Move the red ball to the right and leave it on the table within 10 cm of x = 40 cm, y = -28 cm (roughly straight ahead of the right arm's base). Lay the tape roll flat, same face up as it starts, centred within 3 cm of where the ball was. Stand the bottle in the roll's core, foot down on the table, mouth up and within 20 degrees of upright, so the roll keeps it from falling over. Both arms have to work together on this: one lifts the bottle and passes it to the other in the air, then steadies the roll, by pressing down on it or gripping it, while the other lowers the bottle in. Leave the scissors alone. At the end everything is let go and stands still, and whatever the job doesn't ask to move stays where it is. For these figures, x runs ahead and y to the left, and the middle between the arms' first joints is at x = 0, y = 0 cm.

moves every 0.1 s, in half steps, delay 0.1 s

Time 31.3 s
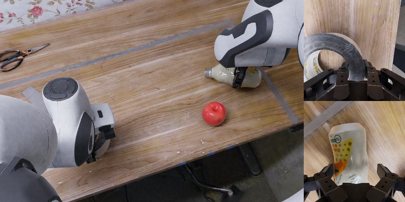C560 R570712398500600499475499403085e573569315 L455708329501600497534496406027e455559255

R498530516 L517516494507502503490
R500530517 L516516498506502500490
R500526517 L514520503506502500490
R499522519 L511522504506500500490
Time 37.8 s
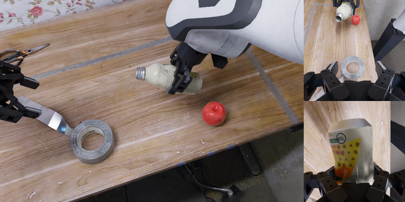C560 R508676366459589480505481402056e567555285 L435644337567573512527490404075e449554234

R384492429503490525490 L509506525506504490500
R384494433506490524490 L509504525506502490500
R384496439508492524490 L505504521503502493500
R382498441508492524490 L501506513
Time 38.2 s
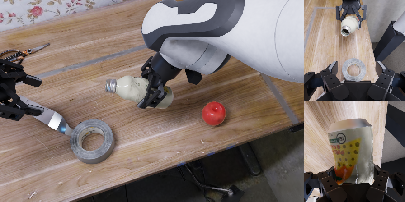C560 R487674354447581476514481403056e564555282 L436644339569571512526491404075e449554236

R383502448508492523490 L499504508
R385506453506494522490
R407512470506496517490
R424516485506496513490 L501496496
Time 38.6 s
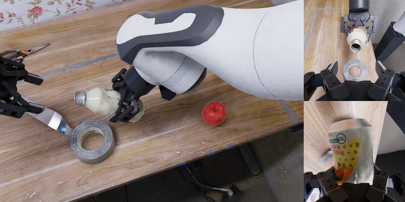C560 R469671343437574476520485403056e562555281 L436646341571570512525491404075e448555239

R455516506503498508490 L501496496
R474516518 L503496497
R486514525 L503496497
R491514522 L503496497
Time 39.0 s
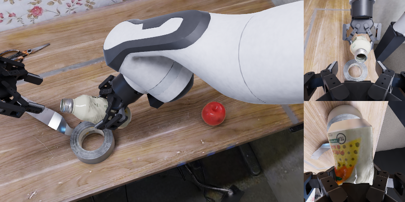C560 R462672339434571475523487404056e560556282 L436645341571570512525491404075e448555239

R493512523 L501496496
R494512521 L501498496
R495510519 L501498496
R495508513 L501498496
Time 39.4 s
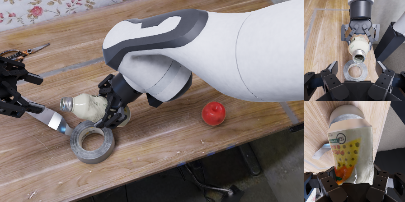C560 R461673341434571476523488403056e559556283 L436645341571570512525491404075e448555239

R497504507 L501498496
L501498496
L501498496
R501496496 L501500496
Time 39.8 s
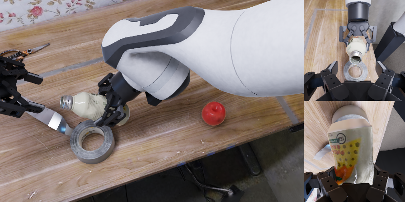C560 R461674343434571476522488403056e558557286 L436645341570570512525491404075e448555238

R501496496 L501502496
R503498497 L501502496
R503498497 L501504496
R504498500 L501502496
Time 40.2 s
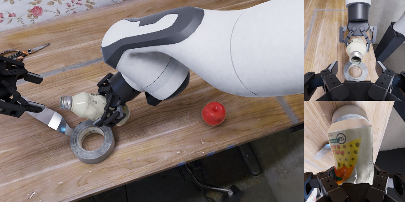C560 R461674342434571476523488403056e558557286 L436645341570570512525491404075e448555238

R503498499
R503498497
R503498497
R503498497
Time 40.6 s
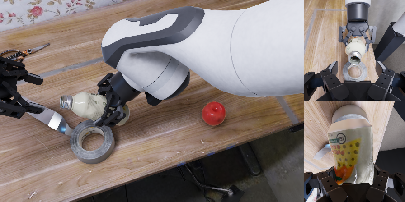C560 R461674342434571476522488403056e558557286 L436645341571570512525491404075e448554238

R503498497
R503498497
R503498497
R503498497
R503498497
R503500497
R503500497
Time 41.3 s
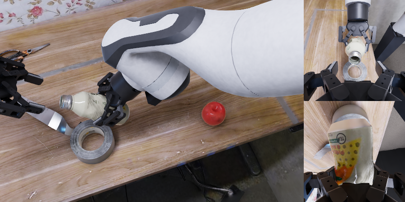C560 R461673343434571476522488403056e559557285 L436645341571570512526491404075e448554238

hold
hold
hold
hold
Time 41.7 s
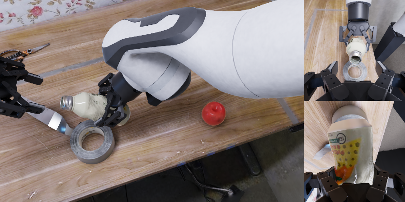C560 R461674342434571476522488403056e559557285 L436645341571570512526491404075e448554238

hold
L511520504498504499480
L522538509495508496480
L522536509495508496481
L526544515495508496500
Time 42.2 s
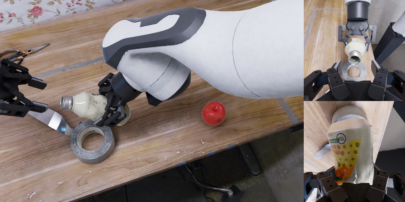C560 R461674342434571476522488403056e559557285 L438646340571570511525490404056e448555238

L527544519495508496500
L527544519497506497500
L526540521497506497500
L522532520500504496500
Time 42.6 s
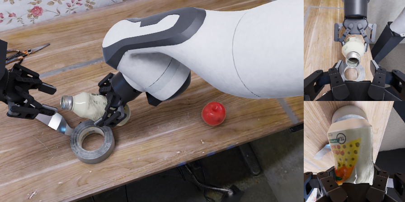C560 R461674342434571476522488403056e559557285 L441651340571570507522486403055e448555241

L519526518
L517524517
L517522517
L519524518
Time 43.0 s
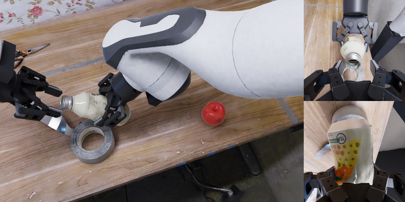C560 R461674342434571476522488403056e559557285 L444654340572570505522485404055e448555243

L519524518
L517520517
L512516518503504497500
L509514516503504497500
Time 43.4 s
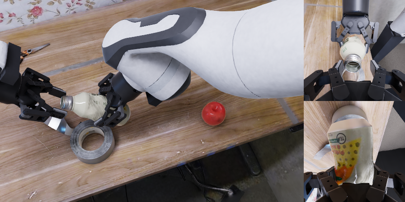C560 R461674342434571476522488403056e559557285 L445656341572570505522485404055e448555243

L506512517503502497500
L504512517504502495500
L504512517504502495500
L503512514
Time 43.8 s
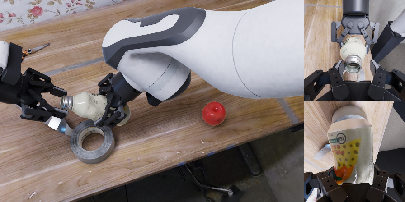C560 R461674342434571476522488403056e559557285 L446656341572569505522485403055e448556243

L501508513
L500502511
L498496510
L497492507
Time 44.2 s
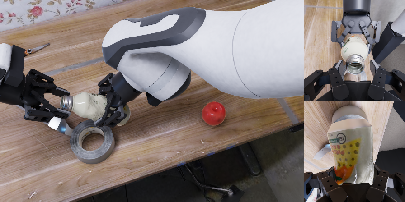C560 R461674342434571476522488403056e559557285 L447658342573568506521486403055e448556245

L497494503
L498496499
hold
L500500496
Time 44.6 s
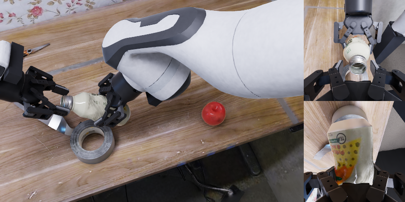C560 R461674342434571476522488403056e559557285 L446657343573568506520487403055e448556245

L500500496
L500500496
L500498496
L500498496
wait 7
L500500500499500502460
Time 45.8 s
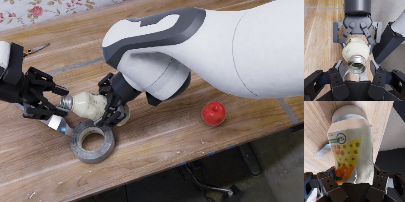C560 R461673342434571476522488403056e559557285 L446657343573568506520486403055e448556246

L500500500499500502460
L500500500499500502460
L500500500499500502462
L500500500499500502466
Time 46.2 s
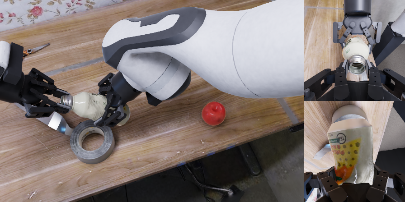C560 R461673342434571476522488403056e559557285 L446657343573568506520486403034e448556245

L500500500499500502466
L500500500499500502467
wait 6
R500502500501500498528
R500502500501500498528
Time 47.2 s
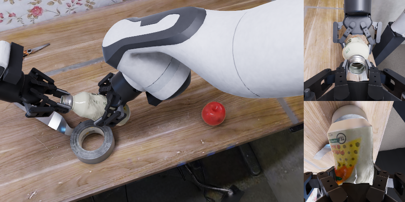C560 R461673342434571476522488403056e559557285 L446657343573568505520486403033e448556246

R500502500501500498528
R501502503503500499520
R501502503503502499507
R501502503
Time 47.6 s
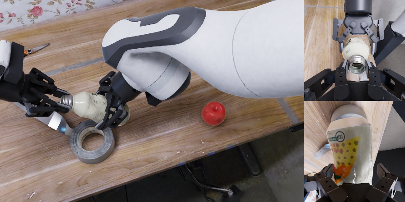C560 R461673342434571476522488403084e559557285 L446657343573569505521486403033e448556246

R501502503
hold
hold
hold
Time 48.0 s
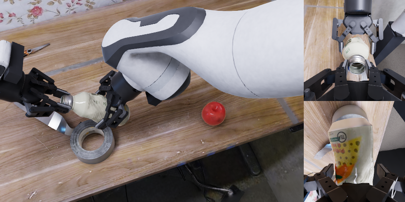C560 R461673342434571476522488403084e559557285 L446657343573569505521486403033e448556246

hold
R501502496
R522480504 L501502498497500514490
R541460512 L503502499491500529490
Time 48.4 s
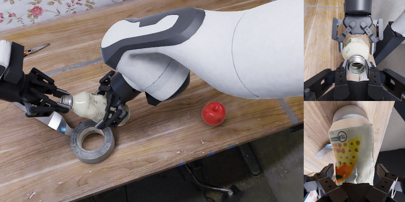C560 R461673343434571477522489403084e559556284 L446657343572569505520486403033e448556245

R564442519 L506500500487500538490
R581430519497498501500 L514494503488500542490
R571444511 L514492501492498531490
R574482510499494502500 L511496500491498533490
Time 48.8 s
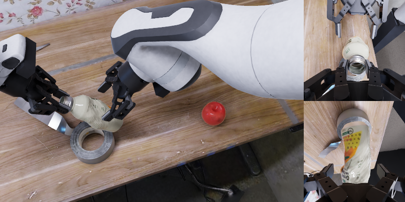C560 R467666346434572478521490403084e562555280 L446658343558582499522484404033e450555243

R572522509504490501500 L506502496488498536490
R566560507506486502500 L504506495486496540490
R558582506505484504500 L510504497486496542490
R539570505502486505500 L510502497490496531490
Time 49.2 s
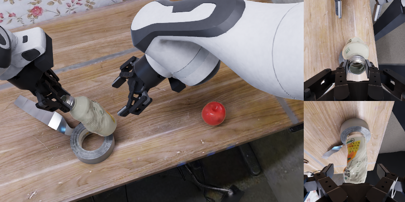C560 R476668348434572479523493403084e564554278 L446658344540591494525482405033e452555241

R524578510502488505500 L510500497490498531490
R515586512503488508500 L503502497489498534490
R508570514503492508500 L501500498492498527490
R484572507505492509460 L506500502491498529490
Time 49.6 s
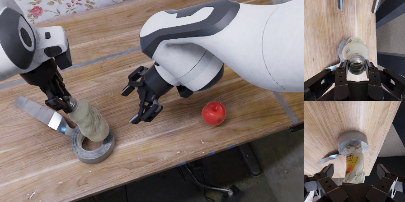C560 R481678348436573476530495405084e563556284 L447659343523597488529482406033e454554240

R463572502505492509460 L506500502489498534490
R460554504505494509460 L504502501492496527490
R439550496503494508460 L507502503494498515490
R424548492502496507460 L504504501496498505490
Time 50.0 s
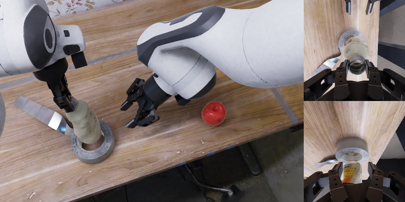C560 R479687347435572476533498406045e560558291 L448659343508599485531484407033e456554241

R433538495502498505460 L496504499
R439548497502498505475 L496504499
R450554502502500507491 L496504499
R459556505500500506500 L496504499
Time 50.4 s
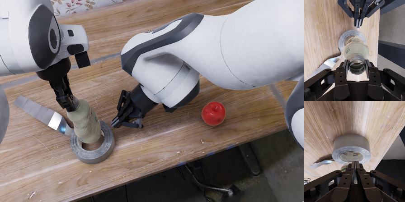C560 R471693344436573475534499406001e556561295 L448658344507599485532484407033e456554241

R468546509 L498504499
R474544511 L498504499
R478538513502502507499 L499504502
R480530512502502505499 L499504504
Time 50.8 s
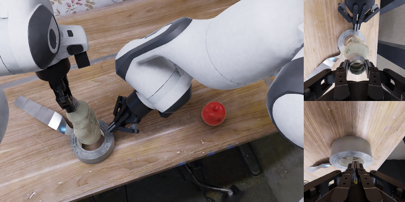C560 R469698343436572475535498406001e553564300 L448659343507599484533483407033e456555241

R483530511 L500502504
R483528511
R483528511
R483528511
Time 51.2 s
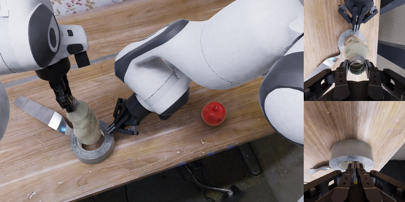C560 R468701343436572475534499406001e552565302 L448659344507598484533482407033e456555242

R485530511
R485530511
R485526511
R485520511
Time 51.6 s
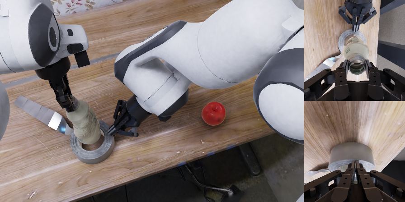C560 R468704343436572475534499406001e551566304 L448659344507598484533482407033e456555242

R485514511
R486514509
R486514509
R488514508
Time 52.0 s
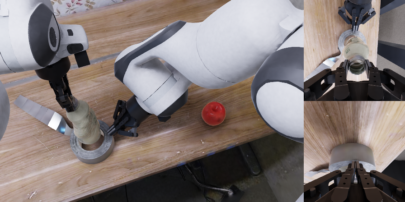C560 R468704343435572476534499406001e551567305 L448659344507598484533482407033e456555242

R491514505
R495514502
R500516500
R501516498
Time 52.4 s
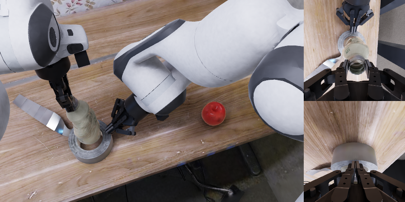C560 R466704345434571477534500406001e550567306 L448659344507598484533482407033e456555242

R501516496
R501516496
R503516497
R503516497
R503516497
R503516497
R503516497
R503516497 L494514500
R503516497 L489528500
R503516497 L489546500
R503516497 L488562502
R503516497 L490574505
R503516497 L490574505
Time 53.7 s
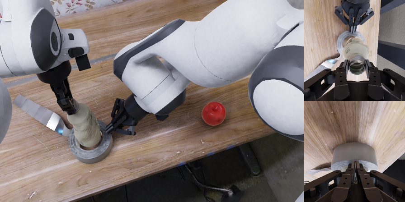C560 R466704345434571477534501406001e550567306 L447663343507598483533482407033e455555243

R503516497 L491562507
R503516497 L491550507
R503516497 L492544503
R503516497 L493540502
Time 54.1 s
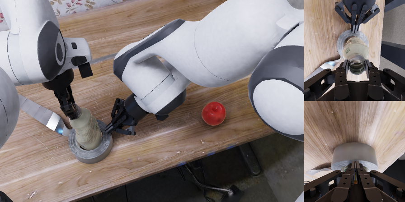C560 R466704345434571477534501406001e550567306 L447670344507598483533482407033e455556247

R503516497 L493538502
R503516497 L493536502
R503516497 L493536502
R503516497 L493536502
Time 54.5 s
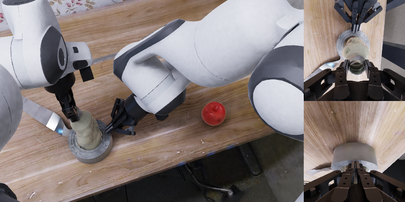C560 R466704345433571477534501406001e550567306 L447673343507598483533482408033e455556248

R503516497 L495532502
R503516497 L495526502
R503516497 L495522502
R503516497 L495518502
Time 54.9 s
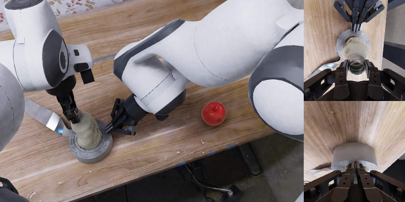C560 R466704345433571477534501406001e550567306 L447675343507598483533481408033e455557249

R503516497 L495518502
R503516497 L495516502
R503516497 L495512502
R503516497 L495504502
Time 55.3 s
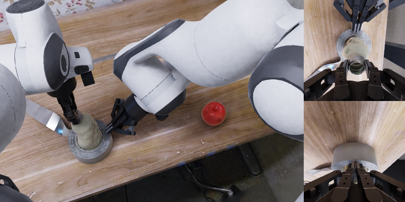C560 R466704345433571477534501406001e550568306 L447677343506598483533482407033e455557250

R503516497
R503516497
R503516497
R503516497
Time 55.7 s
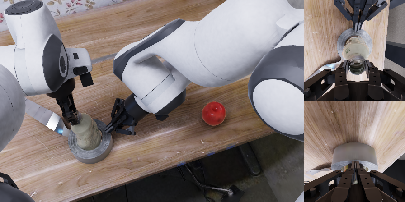C560 R466704345433571477534501406001e550568306 L446678344506598484532483407033e455557250

R503516497
R503516497
R503516497 L502498501500500500532
R503516497 L502498501500500500532
R503516497 L502498501500500500532
R503516497 L502498501500500500525
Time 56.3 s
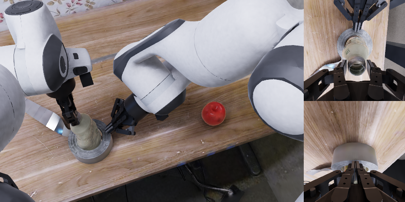C560 R466704345433571477534501406001e550568306 L446678344506598484532483407047e455557250

R503516497 L502498501500500500511
R503514497
R503514497
R503516497
R503516497
R503516497
R503516497
R503514497
R512498498 L499472504
R519480501 L497446507
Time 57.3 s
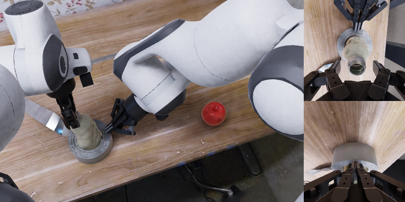C560 R466704345433571477534501406001e550567306 L446677344506598484532483407065e455557250

R536448508498498499540 L480406501
R552418514498498499540 L462374492
R576388519498498499540 L432368471498500499520
R593370519497500501540 L409374453500500500520
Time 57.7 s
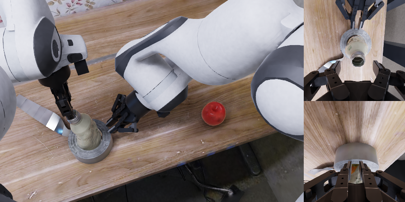C560 R468701347434571477534501406023e552566304 L444666346507598484532483407065e454556247

R605372511496500499540 L410404445499500502519
R611382503496500499540 L422432446499500504507
R598408491495498496530 L453464460
R581428485495498496516 L476486473496502505500
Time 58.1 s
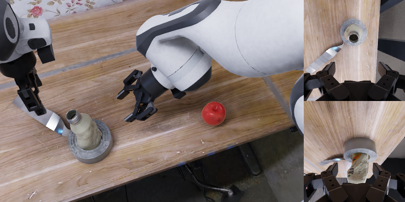C560 R479686354432570478534503406074e559560295 L432651341509599486533484407085e454554238

R556454477495498496500 L490498481494502504500
R539472472493498495500 L494502483494502504500
R529482470493498495500 L493502484494502504500
R527484470493498495500 L493502484496502505500
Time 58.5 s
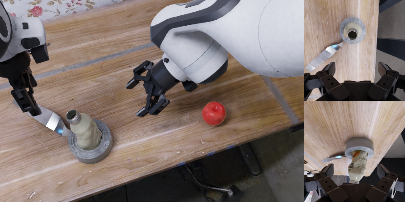C560 R484681356432570478533503406084e563557290 L431650340509599486533483407085e454554237

R525484473493498495500 L494502489
R525482473493498495500 L497500492
R521480478 L498500493
R518482488 L500500494
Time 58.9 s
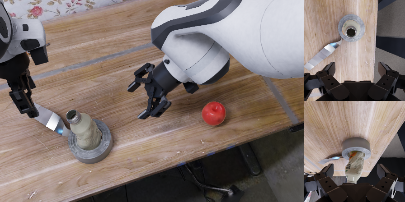C560 R486681353433570476534500406084e563557289 L430650338507598484532483407085e454554237

R511486494 L501500496
R505494498 L501500496
hold
R497506501
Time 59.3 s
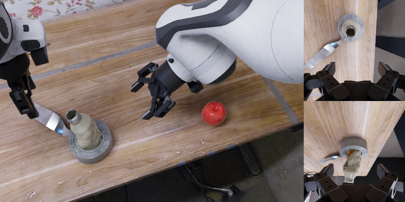C560 R488678352434571476534500406084e565556285 L430650338507598483532482407085e454554237

R497506503
R495506502
R494506504
R494506504
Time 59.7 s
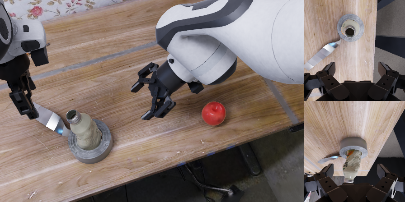C560 R488678351434571476534500406084e565556285 L430650338507598484532482407085e454554236

R494506504
R494506504
R496504505
R496502505
